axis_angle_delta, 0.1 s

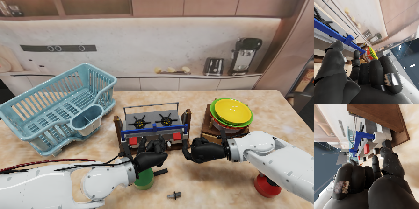R 455 -126 95, 65 35 -68, 32 -93 -18, 24, tips -4 -135 184, -6 -164 184, -10 -140 106, 3 -137 95, 18 -130 87. L 437 15 173, 93 12 -34, 13 -99 2, 40, tips -12 129 184, -8 181 182, -15 141 92, 4 140 85, 17 139 82. Camera 92 -13 692, 70 2 -71, 2 -100 -1

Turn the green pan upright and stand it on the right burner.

right position: 0.0 0.0 0.0; gripper: 2.9; thumb: 0.0 0.0 0.0; index: 0.0 0.0 0.0
left position: -2.5 1.0 -1.7; rotation: -0.31 0.95 -0.08 5.1; gripper: 6.1; thumb: -0.9 -0.9 0.2; index: -0.8 1.0 0.3
